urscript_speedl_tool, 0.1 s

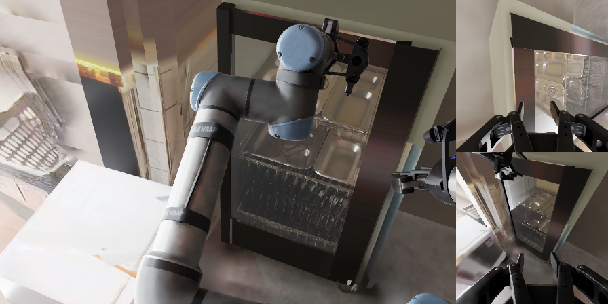R 338 610 576, -12 67 73, 98 -3 19, 53. L 227 549 887, 36 53 77, -22 85 -48, 53. Camera 1179, 0 69 72, 100 0 0

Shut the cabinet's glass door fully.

halt
